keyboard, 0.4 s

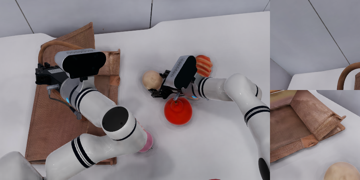R 70 1003 384, -59 73 34, 50 0 86, 51. L -220 770 336, -62 52 58, 77 51 38, 10. Camera 1032, 0 94 34, 100 0 0

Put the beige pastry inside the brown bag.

R> x7 L> a11 r7 l1 x6
